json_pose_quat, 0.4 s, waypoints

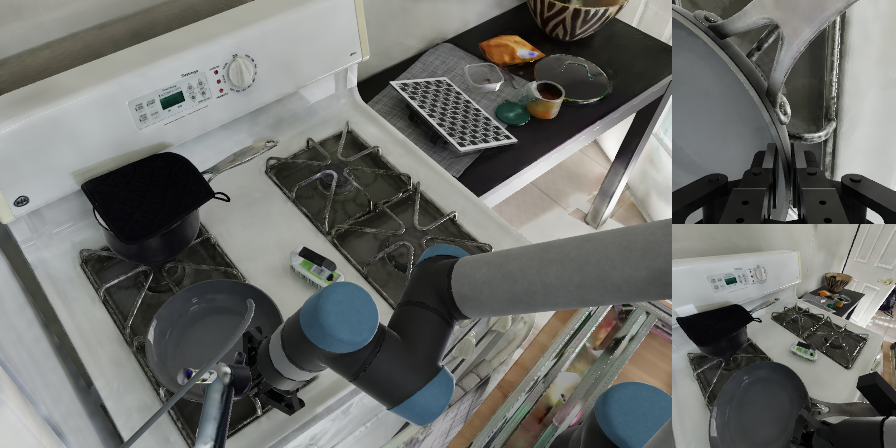R 369 358 77, 38 24 -89, -92 3 -39, 8. Camera -31 521 921, 52 -39 -76, -60 -80 1
{"arm": {"position": [0.369, 0.358, 0.077], "rotation": [0.225, -0.694, 0.682, -0.054], "gripper": 0.008}}

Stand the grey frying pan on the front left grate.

{"arm": {"position": [0.368, 0.357, 0.078], "rotation": [0.225, -0.694, 0.682, -0.050], "gripper": 0.048}}
